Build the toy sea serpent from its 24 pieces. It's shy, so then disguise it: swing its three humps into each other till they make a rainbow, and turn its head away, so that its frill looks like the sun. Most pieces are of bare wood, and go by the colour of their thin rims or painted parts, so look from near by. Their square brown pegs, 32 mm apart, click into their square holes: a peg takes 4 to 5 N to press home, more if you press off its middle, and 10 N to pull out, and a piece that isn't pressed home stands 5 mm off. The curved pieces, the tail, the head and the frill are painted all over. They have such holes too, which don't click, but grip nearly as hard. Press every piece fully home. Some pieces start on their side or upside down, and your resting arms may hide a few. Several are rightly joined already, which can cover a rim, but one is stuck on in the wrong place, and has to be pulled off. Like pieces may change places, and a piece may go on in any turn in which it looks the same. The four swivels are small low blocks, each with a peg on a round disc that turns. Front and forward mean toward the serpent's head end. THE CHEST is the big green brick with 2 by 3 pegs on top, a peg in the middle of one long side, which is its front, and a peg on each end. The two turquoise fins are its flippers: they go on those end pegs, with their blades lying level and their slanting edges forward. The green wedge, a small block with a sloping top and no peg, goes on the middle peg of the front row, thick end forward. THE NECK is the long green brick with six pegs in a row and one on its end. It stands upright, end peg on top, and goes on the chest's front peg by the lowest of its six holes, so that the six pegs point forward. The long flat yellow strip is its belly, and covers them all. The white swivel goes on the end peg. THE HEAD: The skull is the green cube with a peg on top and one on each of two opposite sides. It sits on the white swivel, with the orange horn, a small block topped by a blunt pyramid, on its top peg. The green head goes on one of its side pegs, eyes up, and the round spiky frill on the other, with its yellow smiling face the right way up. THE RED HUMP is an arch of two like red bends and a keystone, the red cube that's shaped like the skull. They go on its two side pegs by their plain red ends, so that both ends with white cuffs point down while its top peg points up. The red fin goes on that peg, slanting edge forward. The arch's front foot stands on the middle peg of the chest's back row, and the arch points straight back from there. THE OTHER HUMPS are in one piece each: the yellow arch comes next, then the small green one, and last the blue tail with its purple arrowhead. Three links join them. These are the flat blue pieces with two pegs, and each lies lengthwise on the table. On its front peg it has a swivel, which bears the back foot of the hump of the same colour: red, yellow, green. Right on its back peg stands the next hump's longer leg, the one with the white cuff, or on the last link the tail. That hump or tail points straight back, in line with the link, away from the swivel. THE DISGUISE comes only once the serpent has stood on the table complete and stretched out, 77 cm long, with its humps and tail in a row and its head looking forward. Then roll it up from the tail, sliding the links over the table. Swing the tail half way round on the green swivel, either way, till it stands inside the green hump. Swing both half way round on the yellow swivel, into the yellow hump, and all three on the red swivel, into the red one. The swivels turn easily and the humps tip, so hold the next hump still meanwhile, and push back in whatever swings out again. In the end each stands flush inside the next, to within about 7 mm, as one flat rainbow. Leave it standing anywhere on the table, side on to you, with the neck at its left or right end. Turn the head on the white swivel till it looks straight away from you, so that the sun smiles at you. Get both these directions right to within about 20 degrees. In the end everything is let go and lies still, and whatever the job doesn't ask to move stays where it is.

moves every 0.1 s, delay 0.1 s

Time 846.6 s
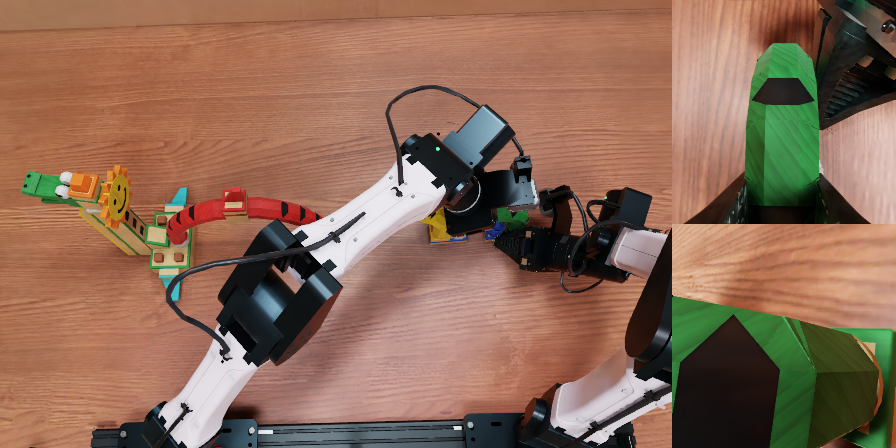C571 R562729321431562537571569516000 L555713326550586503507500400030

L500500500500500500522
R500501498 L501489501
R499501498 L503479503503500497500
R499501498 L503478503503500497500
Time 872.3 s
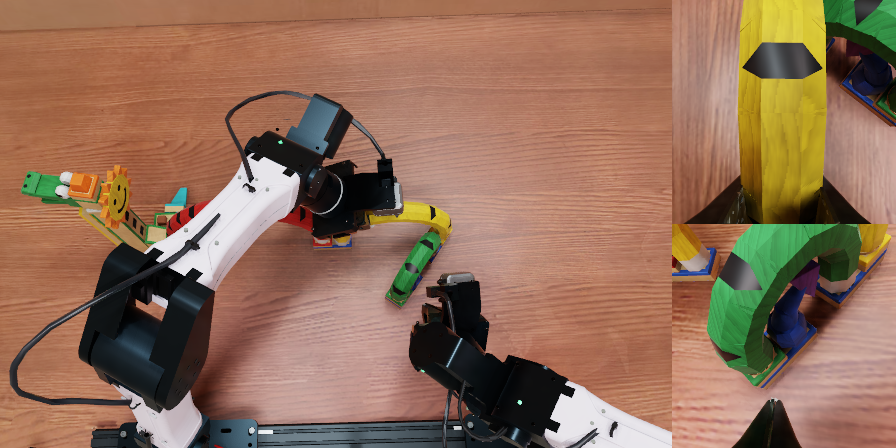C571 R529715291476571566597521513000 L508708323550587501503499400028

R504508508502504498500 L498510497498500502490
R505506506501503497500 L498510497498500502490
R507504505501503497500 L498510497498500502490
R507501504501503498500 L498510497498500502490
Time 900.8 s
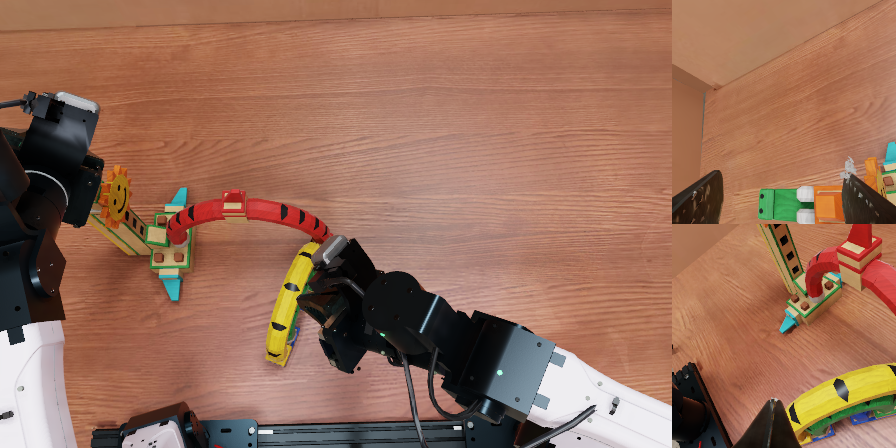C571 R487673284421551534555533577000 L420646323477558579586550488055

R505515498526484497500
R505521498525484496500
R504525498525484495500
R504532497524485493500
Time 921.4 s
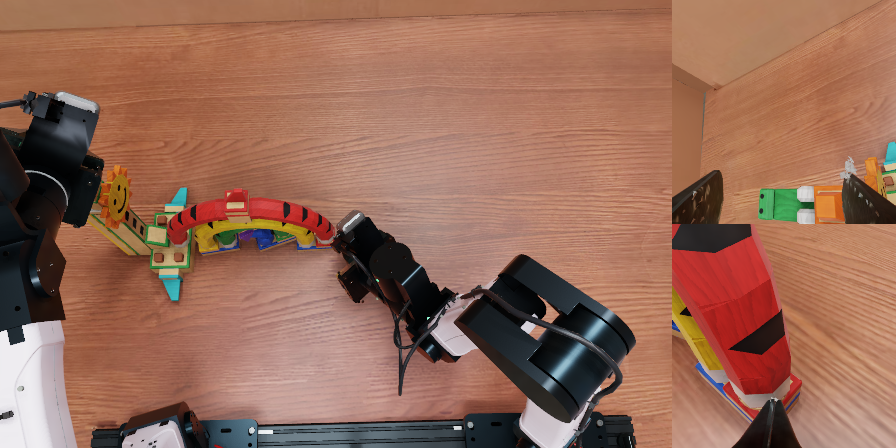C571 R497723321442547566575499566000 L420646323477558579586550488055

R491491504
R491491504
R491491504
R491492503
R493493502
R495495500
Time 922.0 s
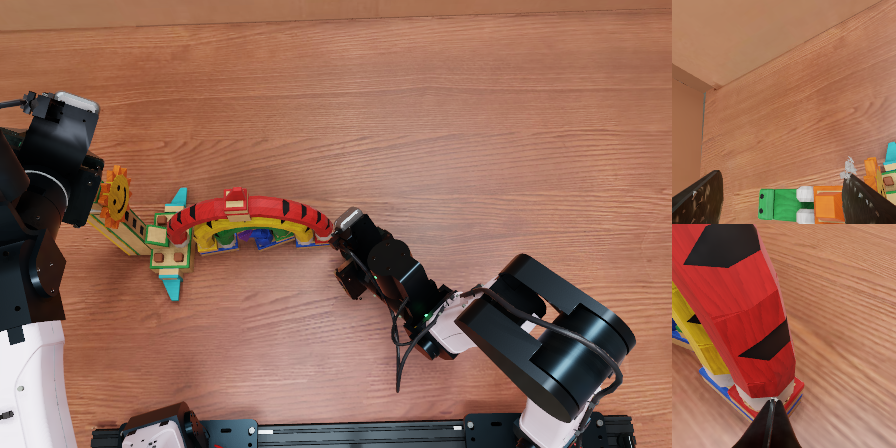C571 R496722322441546567575499567000 L420646323477558579586550488055

R496496499
R496496499
R496497499
R496496499
R496497499
R496496499
R496496499
R496497499
R496497499
R496496499
R497498502499499500500
R497500505499500499500
R498500505
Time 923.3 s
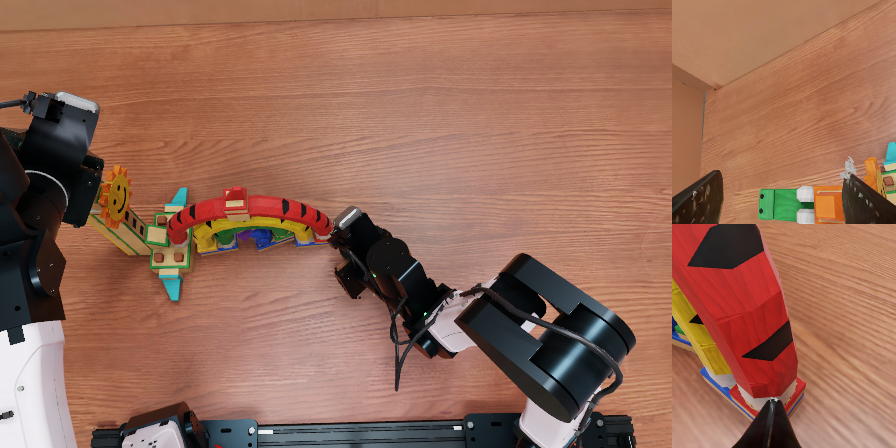C571 R496723322442547566575499567000 L420646323477558579586550488055

R498499506499500499500
R497499507
R496498508
R496496507499500500500
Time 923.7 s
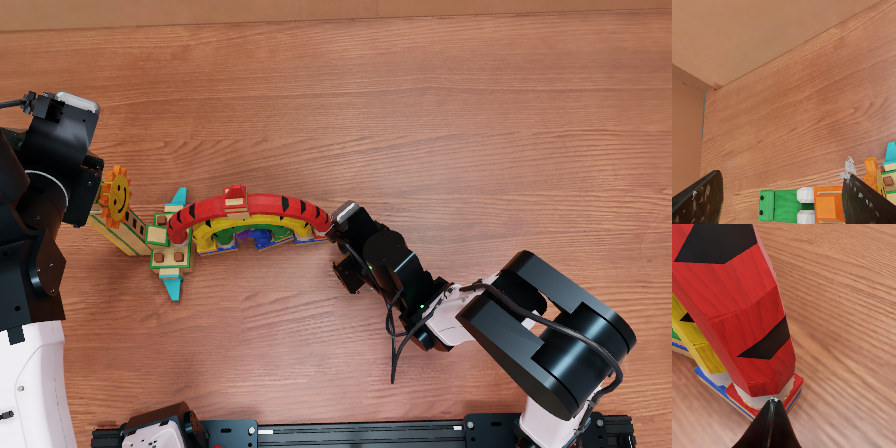C571 R495723324443549566575499566000 L420646323477558579586550488055

R496498504
R497497501
R497496500
R497496500
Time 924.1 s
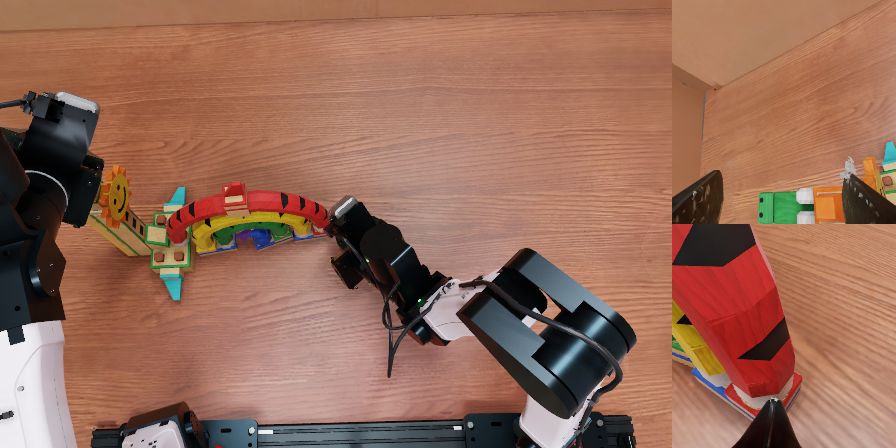C571 R495723326444550565575499566000 L420646323477558579586550488055

R497497500
R497497500
R497497500
R497497500
R497497500
R497497500
R497497500
R498497500
R498497500
R498497499
R498497500
R498498500
R499498499
R499498499
R499498499
R499498499
R499498499
R499498499
R499498499
R506496490
R514494480
R517492476
R518495476
R501502482501504499500
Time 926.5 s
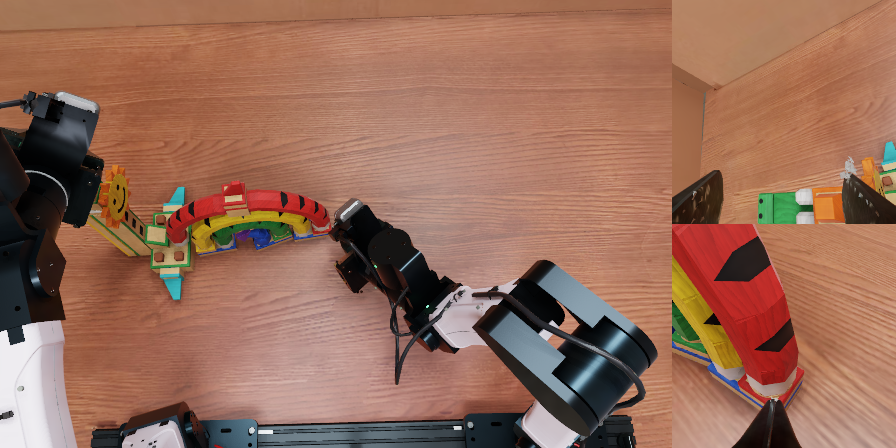C571 R497719323442548566575499567000 L420646323477558579586550488055

R486509486502507500500
R478509489503509502500
R479510496503513502500
R480505499505514503500
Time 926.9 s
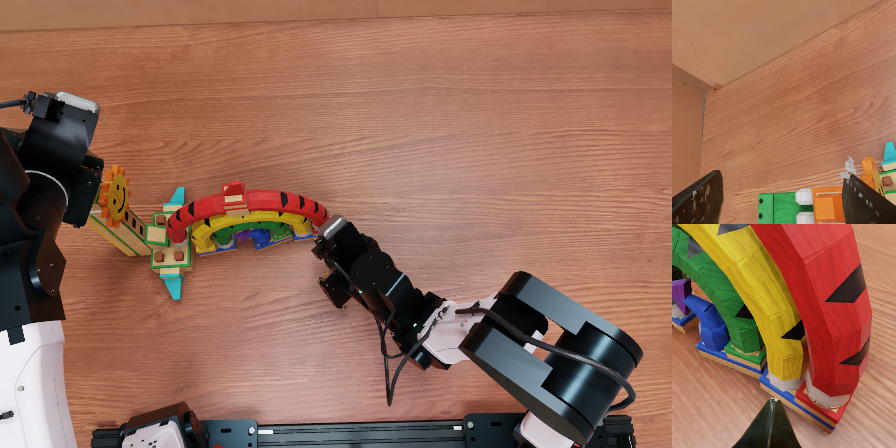C571 R488718317439543567574500568000 L420646323477558579586550488055

R482505499505515503500
R484509498504515502500
R485510498505515502500
R485509498505515502500
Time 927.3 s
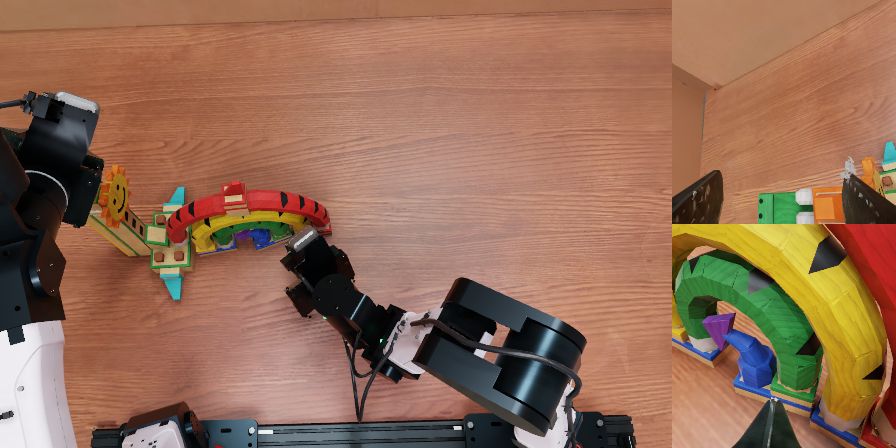C571 R475717315442533574579501562000 L420646323477558579586550488055

R485509497505515502500
R487509497505515502500
R490508498505514502500
R496509499504513500500
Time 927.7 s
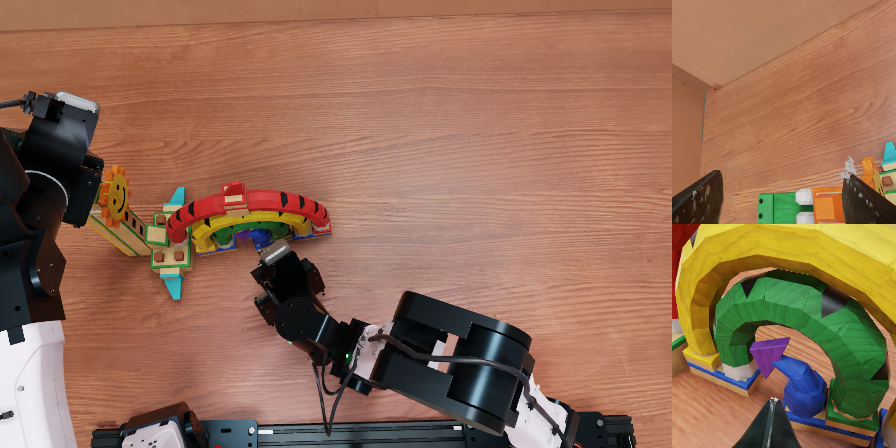C571 R466717313446526580583501555000 L420646323477558579586550488055

R499509504503512500500
R500509507502510499500
R502510507502509499500
R503511505502507498500
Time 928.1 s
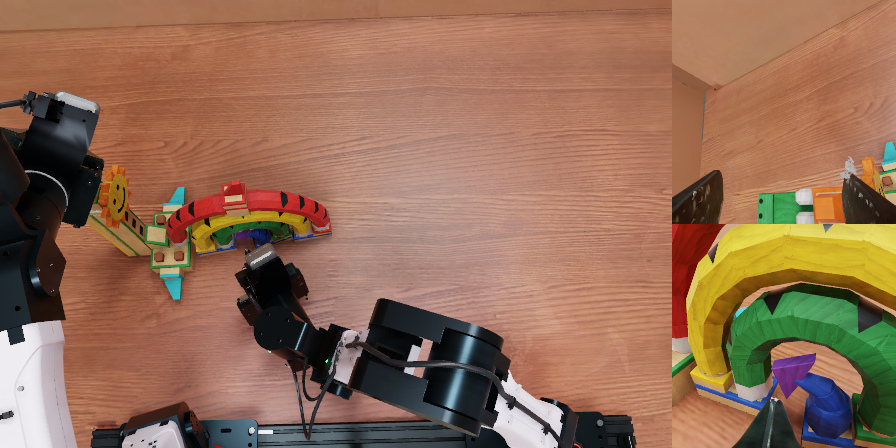C571 R462717314450522584586502551000 L420646323477558579586550488055

R503513504501506498500
R502512503501506498500
R501511503501506498500
R503511502501505498500
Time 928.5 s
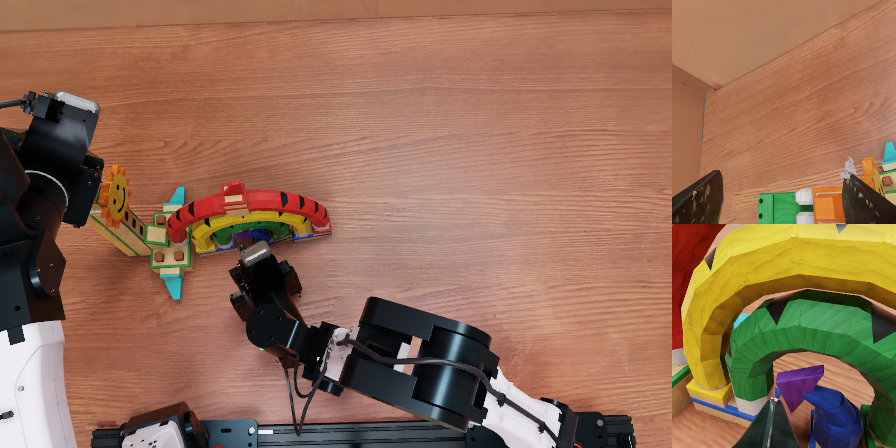C571 R460717315452520586588503548000 L420646323477558579586550488055

R506511501500505497500
R508511500500504497500
R508510500500504497500
R508511499500504497500
R508511499500504497500
R508511499500504497500
R508511499500504497500
R508511499500504497500
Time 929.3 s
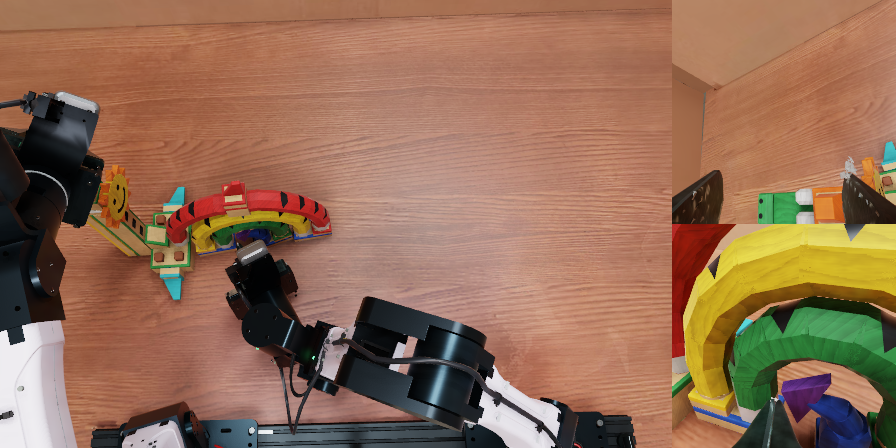C571 R459717316453520586588503547000 L420646323477558579586550488055

R507509499500503497500
R506506500500502498500
R504504500
R503504500
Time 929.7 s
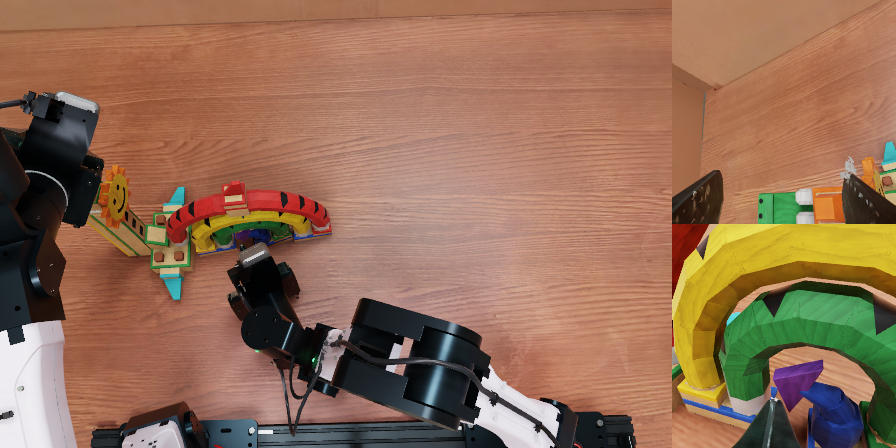C571 R460718316456520587589501545000 L420646323477558579586550488055

R503504499
R503504499
R503504499
R503504499
R503504499
R503504499
R503504499
R503504499
R502504504499500499500
R502505509498499499500
R501504512
R500503513497499499500
R499501514
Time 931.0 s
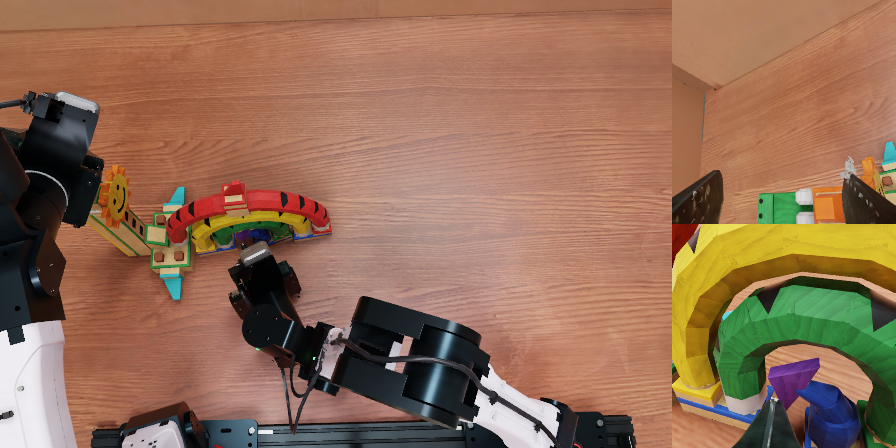C571 R461720317456522587589500545000 L420646323477558579586550488055

R496498511
R495495511
R495496511
R496497513498499501500
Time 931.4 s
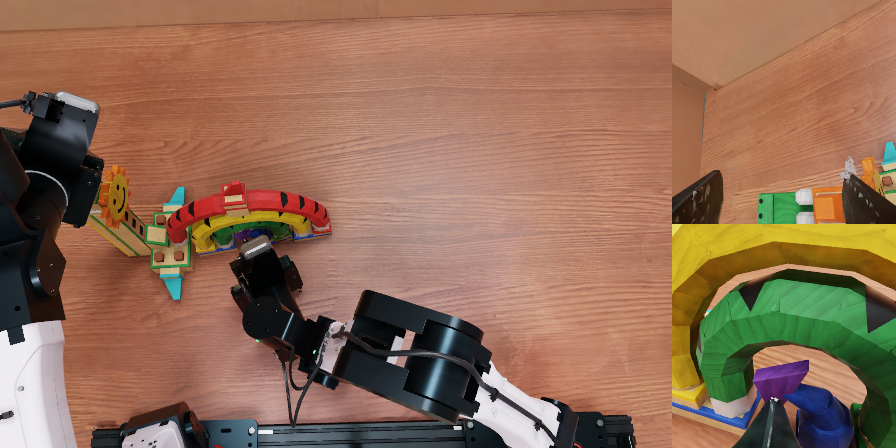C571 R461720319456523587589500545000 L420646323477558579586550488055

R497497513
R497496510
R497495508
R496494507
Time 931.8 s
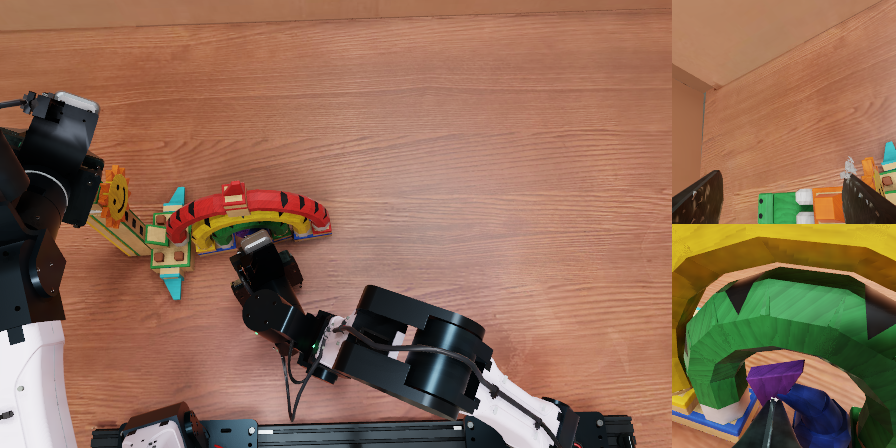C571 R461721320456525586589500546000 L420646323477558579586550488055

R497494507
R497494507
R497494507
R497494507
R497494507
R497495506
R498496504
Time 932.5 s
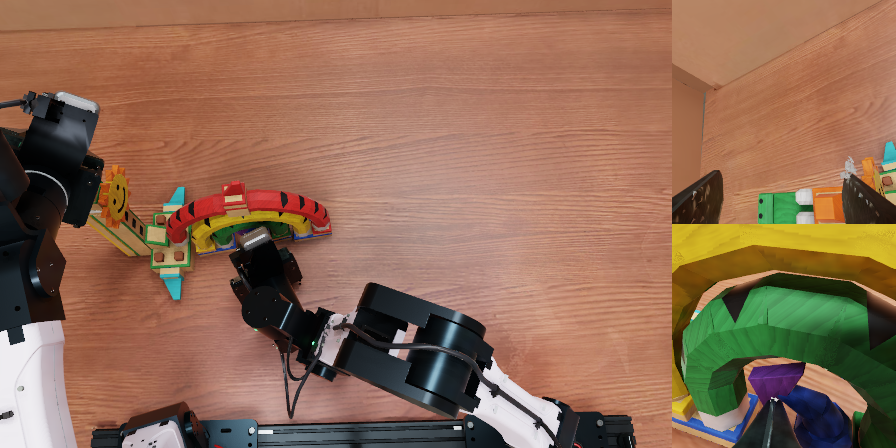C571 R461721321456525586589500546000 L420646323477558579586550488055

R499497501
R499498500
R499498500
R499498500
R499498501
R499498500
R499498500
R500498500
R500498501
R500498500
R500498500
R500499501
R500500501
R500500501
R500500502500499500500
R500499502
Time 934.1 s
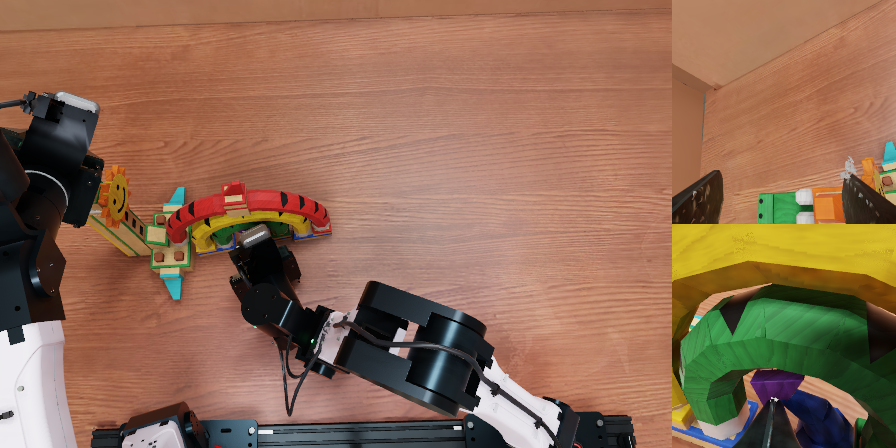C571 R460720322455525586589501546000 L420646323477558579586550488055

R500499503
R500499502
hold
hold
